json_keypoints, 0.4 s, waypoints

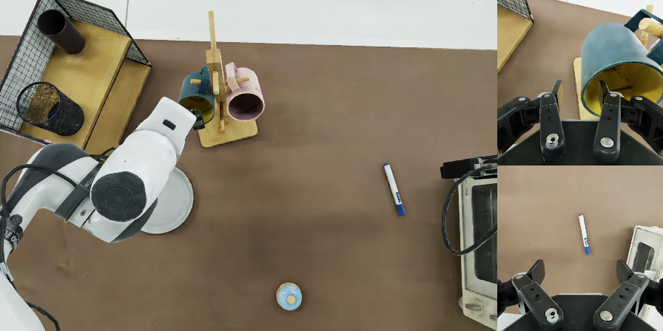R 556 -364 304, 2 3 -100, 8 -100 -3, 88. L 691 178 168, 58 -3 -81, 13 -98 13, 43. Camera 483 30 864, 13 -1 -99, 2 -100 1
{"right": {"points": [553.0, -367.6, 423.8, 551.1, -310.4, 305.4, 559.9, -417.6, 302.4]}, "left": {"points": [621.2, 182.1, 266.2, 695.0, 147.2, 172.7, 686.5, 209.4, 164.2]}}

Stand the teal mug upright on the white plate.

{"left": {"points": [621.6, 181.0, 272.9, 697.2, 144.4, 181.4, 688.7, 207.0, 171.7]}}
